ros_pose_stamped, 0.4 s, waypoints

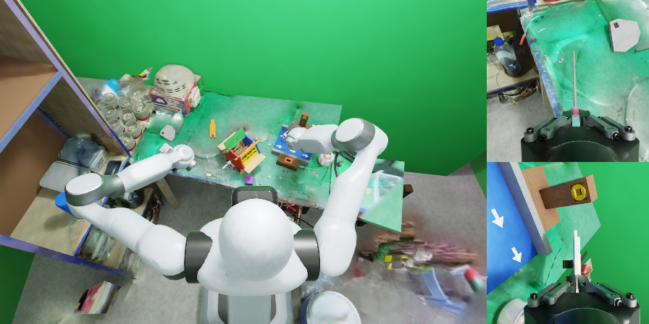R 638 -394 118, 51 -60 -61, 39 -47 79, 4. L 507 334 65, 38 28 -88, 80 -58 16, 11. Camera -128 30 1247, 48 -2 -88, -2 -100 1
right_pose: {position: {x: 0.6383, y: -0.3945, z: 0.1184}, orientation: {x: 0.843, y: 0.307, z: 0.154, w: 0.414}}
right_gripper: {position: 0.0042}
left_pose: {position: {x: 0.5068, y: 0.3338, z: 0.0649}, orientation: {x: -0.857, y: -0.456, z: -0.238, w: 0.035}}
left_gripper: {position: 0.0110}

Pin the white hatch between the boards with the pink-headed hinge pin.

right_pose: {position: {x: 0.6180, y: -0.3004, z: 0.1960}, orientation: {x: 0.787, y: 0.518, z: 0.145, w: 0.302}}
right_gripper: {position: 0.0000}
left_pose: {position: {x: 0.4740, y: 0.3288, z: 0.0890}, orientation: {x: -0.912, y: -0.323, z: -0.202, w: -0.152}}
left_gripper: {position: 0.0000}
